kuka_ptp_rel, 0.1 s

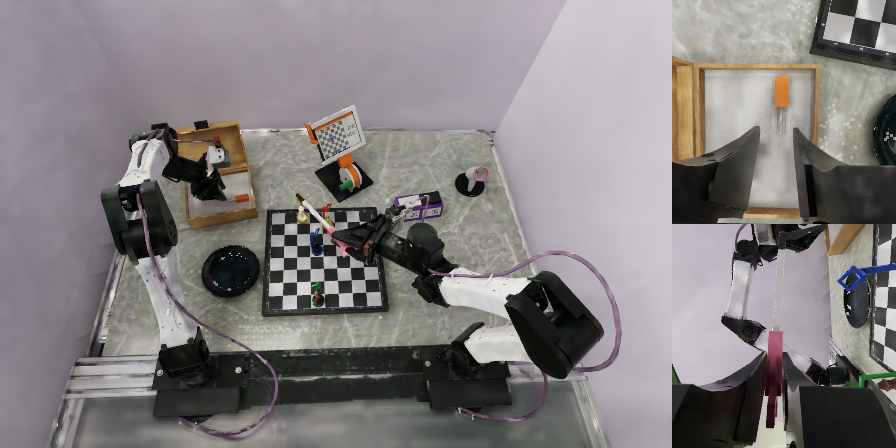R joints 35 75 22 48 -20 96, 243 -17 213, 56 83 -8, -15 0 -99, 14. L joints 11 131 112 -69 47 89, 463 294 94, 17 -72 -67, -98 -20 -2, 33. Camera -173 22 953, 52 -4 -86, -4 -100 2

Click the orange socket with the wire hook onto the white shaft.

R: GRIP(0.0)
L: PTP_REL {A1 0.05, A2 0.03, A3 0.05, A4 0.01, A5 0.04, A6 -0.05}
L: GRIP(33.0)
